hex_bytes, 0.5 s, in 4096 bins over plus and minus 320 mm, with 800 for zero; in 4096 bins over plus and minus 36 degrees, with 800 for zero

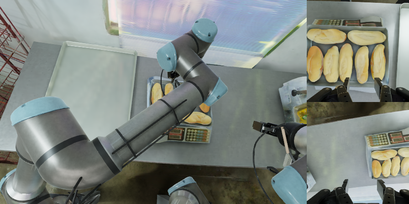R 457 554 166, 10 89 45, -98 1 19, 61. L 205 695 407, 0 100 0, -100 0 2, 53. Camera 972, 12 91 39, 99 -13 0

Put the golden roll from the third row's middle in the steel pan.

done
